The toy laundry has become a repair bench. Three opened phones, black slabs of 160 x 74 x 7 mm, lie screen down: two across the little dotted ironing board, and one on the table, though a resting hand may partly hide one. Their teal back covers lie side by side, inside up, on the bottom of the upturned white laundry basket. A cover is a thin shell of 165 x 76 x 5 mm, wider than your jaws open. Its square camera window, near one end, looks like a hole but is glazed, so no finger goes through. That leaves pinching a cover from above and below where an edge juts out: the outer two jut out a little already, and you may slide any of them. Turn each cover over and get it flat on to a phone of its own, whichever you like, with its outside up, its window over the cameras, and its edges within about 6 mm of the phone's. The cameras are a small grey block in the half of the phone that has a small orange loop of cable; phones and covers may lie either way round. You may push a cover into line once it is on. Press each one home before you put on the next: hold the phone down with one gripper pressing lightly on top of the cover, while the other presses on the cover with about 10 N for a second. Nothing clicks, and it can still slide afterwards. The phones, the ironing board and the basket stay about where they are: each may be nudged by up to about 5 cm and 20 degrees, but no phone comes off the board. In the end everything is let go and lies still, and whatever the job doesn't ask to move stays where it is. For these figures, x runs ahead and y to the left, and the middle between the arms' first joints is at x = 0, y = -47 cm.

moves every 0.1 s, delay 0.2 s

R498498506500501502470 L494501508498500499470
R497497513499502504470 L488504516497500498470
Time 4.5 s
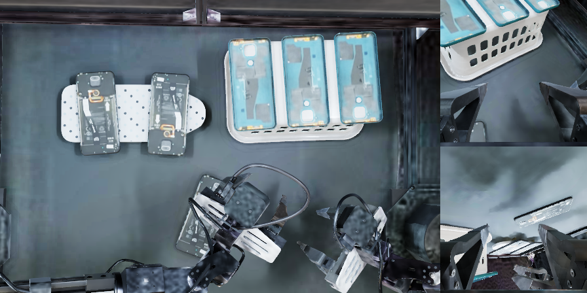C585 R552689219438575523440475424062 L532677239556561556419525554062

R494493525499503509482 L477501530494501494482
R492490534499504512500 L469495542491501490500
R493487541500505513500 L458495551488501488500
R494484543499505514500 L450497555487502488500
R498481543499504514500 L444498553485502488500
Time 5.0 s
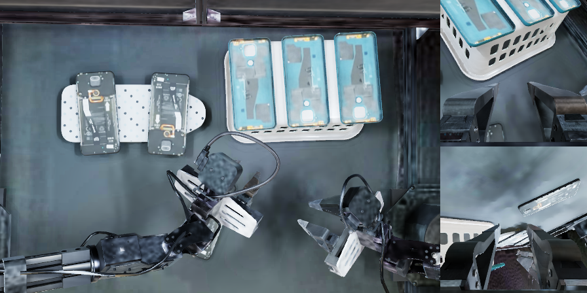C585 R549687228432569525440467427032 L523682249560563549421534551033

R501481542498503514500 L442498550485502489500
R506481540497502512500 L438500545485501491500
R508481539496501511500 L437498542485501491500
R511479538496500511500 L435498539484499492500
R514476539495501511500 L432497537484498493500
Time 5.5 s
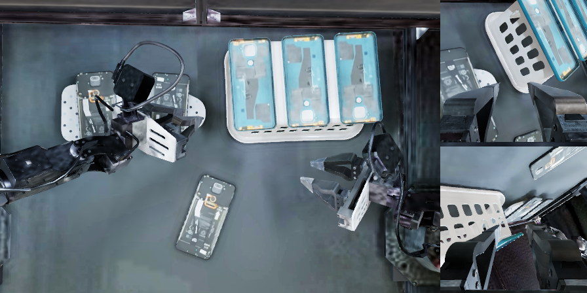C585 R549680247421555528443452433032 L497683272570562535429558540033

R520478540492501511500 L431497533485497494500
R525479541490500510500 L429497532485496494500
R535482542487499511500 L430495529486495495500
R542485542485499511500 L431495527486494496500
R553489542481499514500 L441495521488494496500
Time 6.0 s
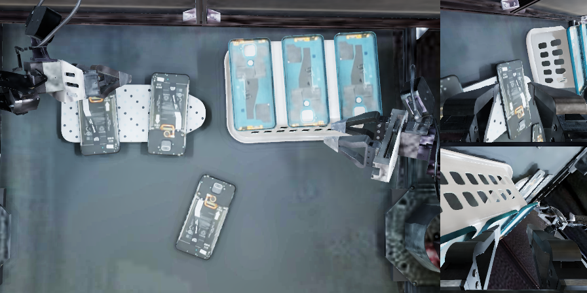C585 R558673264414547521450436441032 L467683288575562524434573518033

R560492542479498516500 L450494518491495496500
R555499536478498519500 L463493514494496497500
R547505529477497520500 L472494512495496497500
R530511522478496521500 L485495509498498498500
R519515518479496522500 L495495507
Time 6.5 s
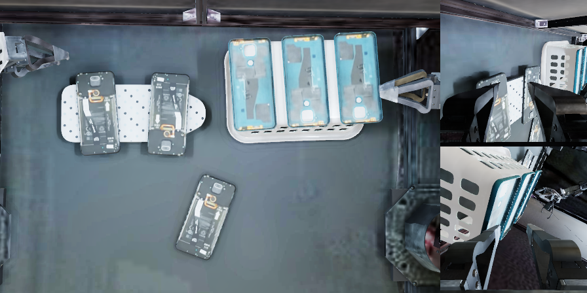C585 R580672281405532506468411468032 L443682295576562520437578500033

R507515513482497519500 L501497504
R500513510486497516500 L502498504
R491507508492499511500 L502498504
R483503505495499507500 L501498503
R480498503499500504500 L501498502
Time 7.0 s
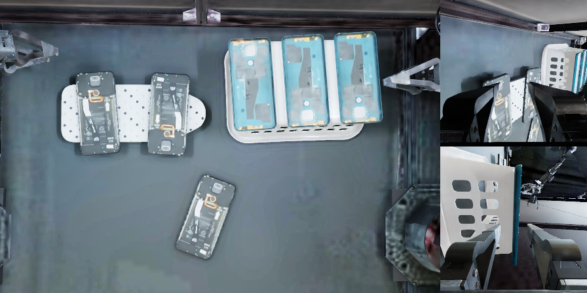C585 R586681286400505494495400498032 L440681296576562520437578498033

R482495502
R490494502
R496495501
R499495501
R499495501
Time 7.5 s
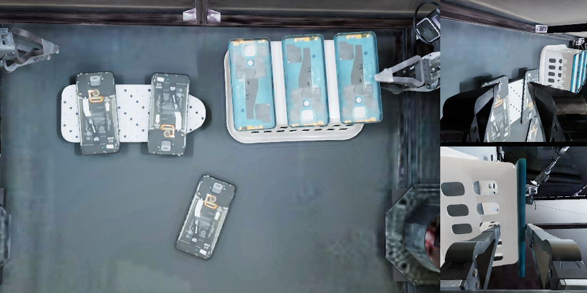C585 R579682287400501493499400503032 L440680297577561520438579498033

R499494500
R499495501
R499495500
R499495500
R500496500
R500497500
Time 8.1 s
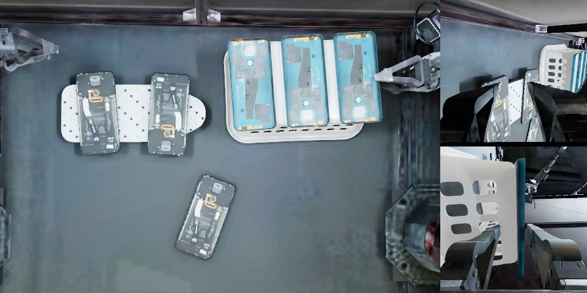C585 R579682287400500494500400502032 L440680297577561520438579499033

hold
hold
hold
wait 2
R500499500500500500468
R501498500500499500468
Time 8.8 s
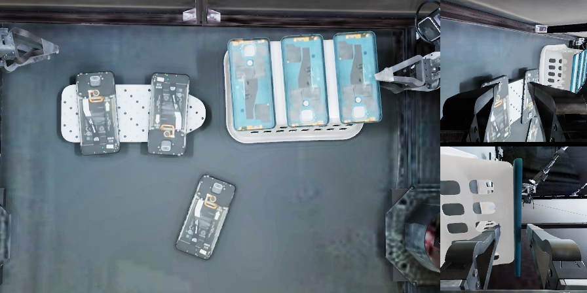C585 R579681287400500494500400501032 L440680297577561520438579498033

R500498500500499500482
hold
hold
hold
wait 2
R503492501
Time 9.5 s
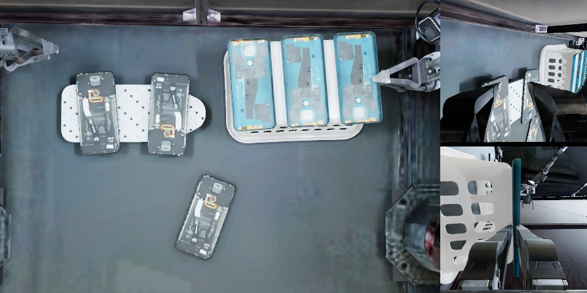C585 R579681287400500494500400501002 L440680297577561520438579498033

R505485501
R501479502507500500499
R498476504513500501499
R489474506526498502499
R479472507536496503499
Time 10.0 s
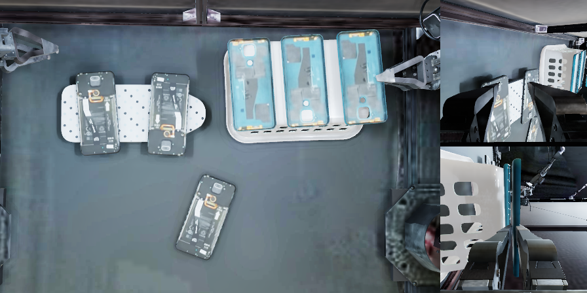C585 R579675287400500492500400497002 L440680297577561520438579498033

R465469506547495505499
R457467506554494505499
R449468506557494504499
R444470507558495503499
R435474508558495501499
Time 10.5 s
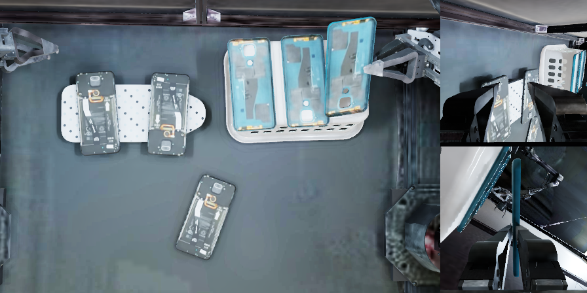C585 R566663288401501485509423437002 L440680297577561520438579498033

R429477509557496499499
R425483508554496497499
R424487507551495496499
R423498502547493495499
R424505499544491494499
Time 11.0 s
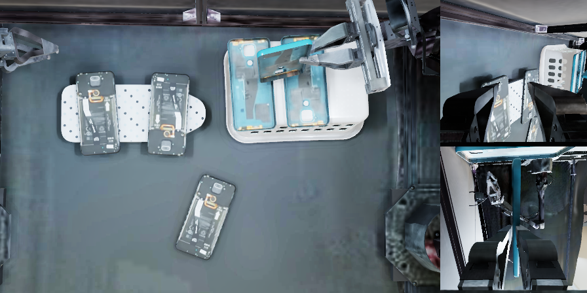C585 R536654289403517481519500402002 L440680297577561520438579498033

R424517495540489493499
R426527494536489493499
R428532492533489493499
R429534490531490493499
R430536488531490494499
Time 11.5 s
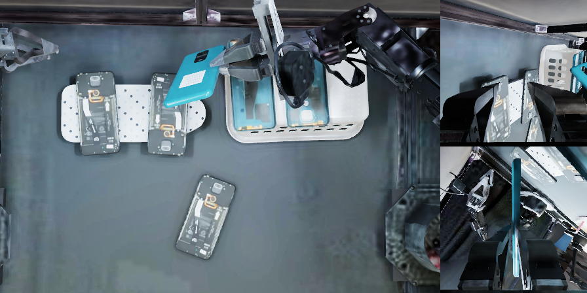C585 R503659285409536482538558428002 L440680297577561520438579498033

R431537487532489495499
R436537488533488495499
R439536488535487496499
R451531491530489498499
R460529493525491499499
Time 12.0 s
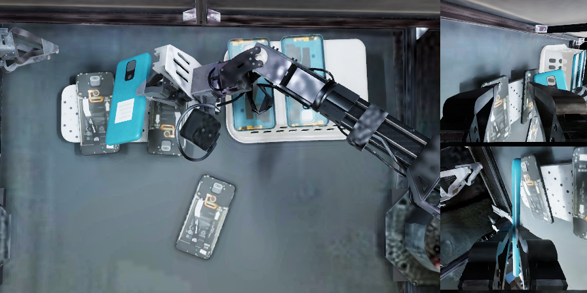C585 R474675277416552487554580474002 L440680297577561520438579499033

R475526499515496500499
R484523503508499501499
R491518506
R494514506
R495507506
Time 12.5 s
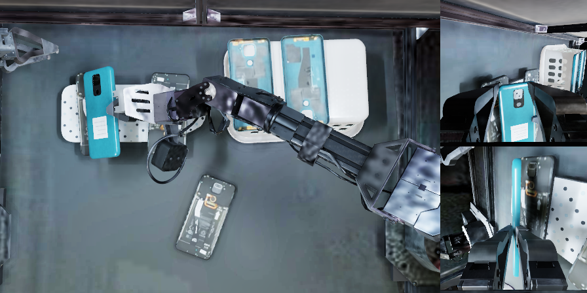C585 R462688272418557491557582505002 L440680297577561520438579499033

R496503506
R497499504
R497498504
R497498504
R498498504
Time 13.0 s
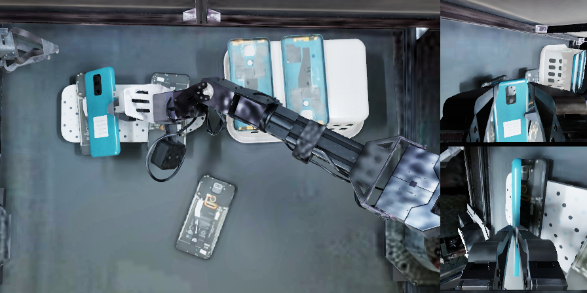C585 R461691273418557492557582505002 L440680297577561520438579499033

R498500502
R499499502
hold
hold
hold
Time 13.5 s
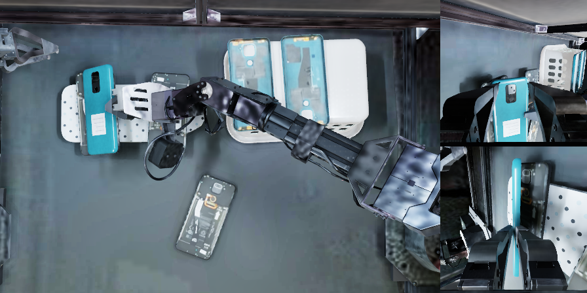C585 R460691274417556493556583505002 L440680297577561520438579499033

R501502500500499500499
R501504499500498500499
R501504499
R501502500
hold
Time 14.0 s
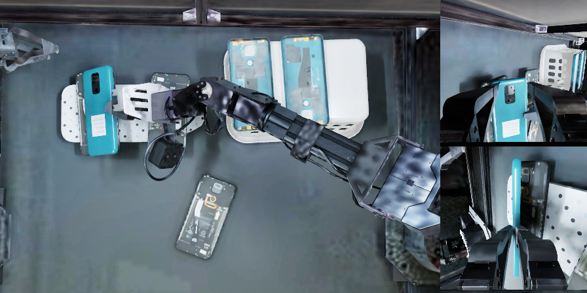C585 R460691273418556492556583504002 L440680297577561520438579499033

hold
R501501501
R501501501
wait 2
R501500502
R502500504
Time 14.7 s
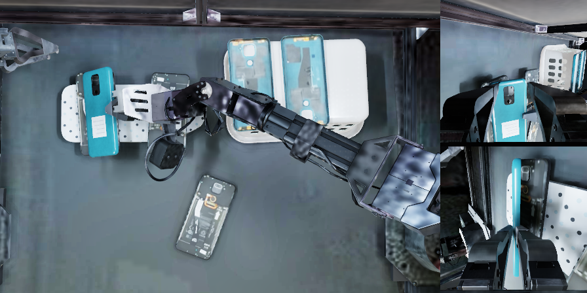C585 R460691273418556491556583505002 L440680297577561520438579499033

R501499504
hold
hold
hold
hold
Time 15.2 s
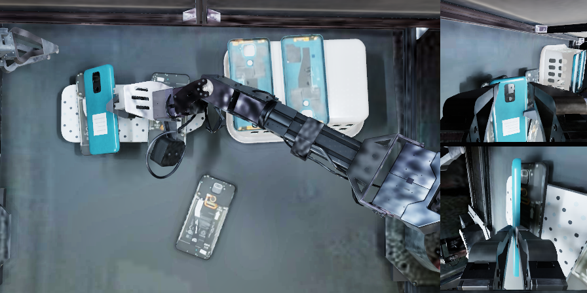C585 R461691274418556492556583505002 L440680297577561520438579499033

R499503496500499498531
R498506493499499496531
R499510493500499493522
R499511494501499491500
R499512493501498487500
R499511495502499485500
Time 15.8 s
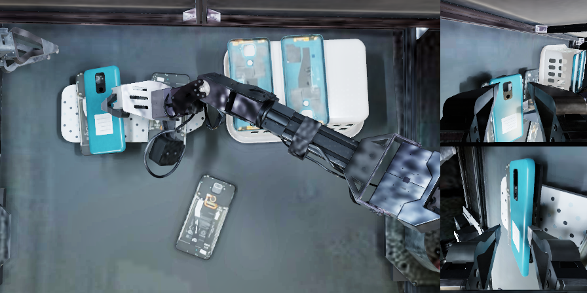C585 R461693274421561492560580505031 L440680297577561520438579499033

R499511496502499483500
R498508497503499484500
R503502502503500490500
R507495508502500497500
R510494507
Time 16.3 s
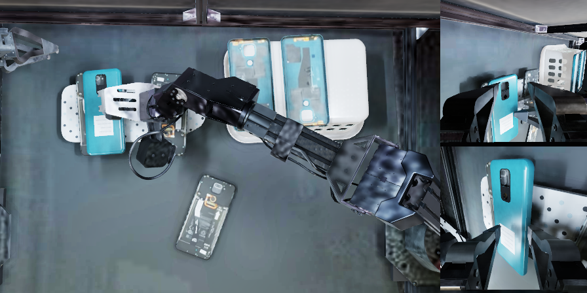C585 R461698274436576492576564505031 L440680297577561520438579499033

R513495506
R512497501
R510497497500500500500
R500498493
R492500492501499499500
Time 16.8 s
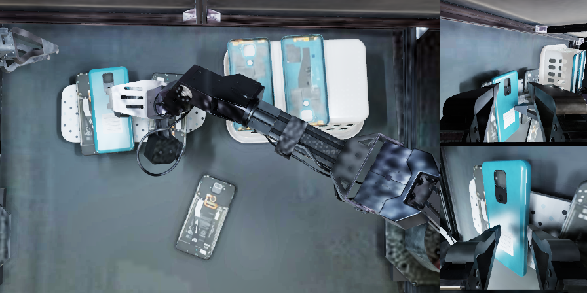C585 R465700275438578493578563506031 L440680297577561520438579499033

R486499492
R481500491
R485500492
R489499495
R494497498
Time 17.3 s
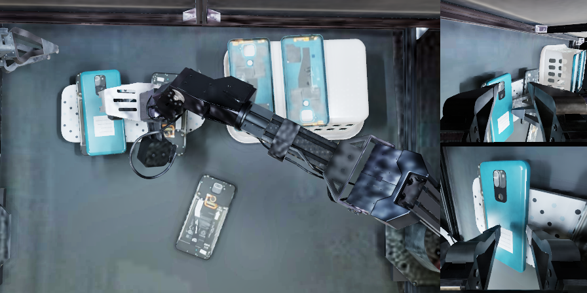C585 R461700274438578493578562507031 L440680297577561520438579499033

R497495500500501501500
R498496500
R499496499
R499497498
R499497498
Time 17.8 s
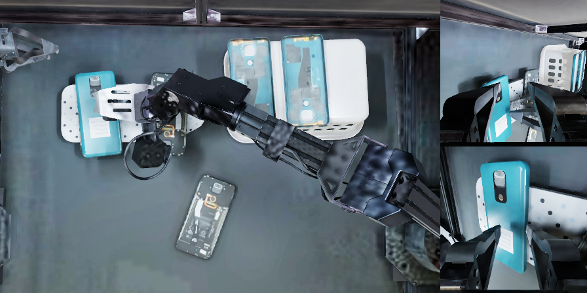C585 R460700274438578493578562507031 L440680297577561520438579499033

R499498498
R499497498
R500497499
R500497499
R500498498
R500497498
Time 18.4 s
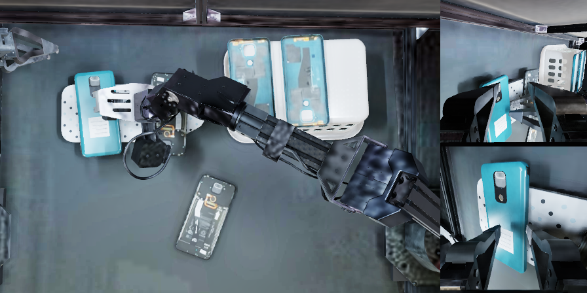C585 R459700274438578493578562506031 L440680297577561520438579499033

R499495499
R499496499
R499497498
R499497499
R500498499
hold
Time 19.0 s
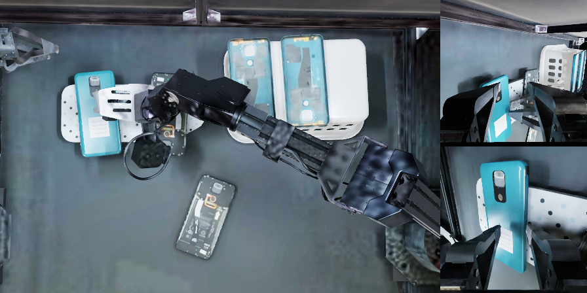C585 R459700274438578493578562506031 L440680297577561520438579499033

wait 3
R504492501 L506502493498501500500
R509483501 L512504484497502499500
R510477500 L522508470495503499500
R510475501 L530510459493505499500
R500481498 L529511458493505499500
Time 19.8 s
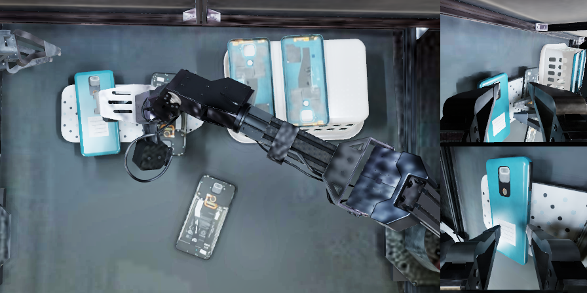C585 R461695273438578493578563506031 L442681295577561519439579497033

R490486494 L524513462494504499500
R481493490501500500500 L515516474496503500500
R475501484 L509519483497502501500
R479516485 L504521489
R484523489 L503521492
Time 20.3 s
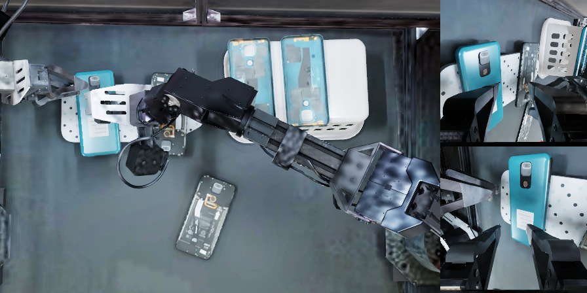C585 R458685271437577494577564506031 L452686282579561510439579495033

R492527496 L502515493
R496528501 L501509494
R498524503 L501506494
R500523503 L501505494
R501523502 L501507494
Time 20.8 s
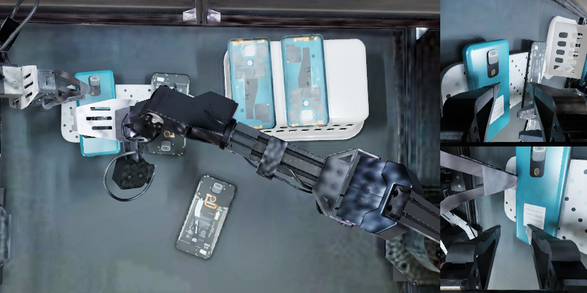C585 R453690266436577494577564507031 L452691281578561510439579494033

R502525501 L501509494
R502524501 L501511495
R502523501 L501514496
R503522501 L501513496
R504522501 L500510496
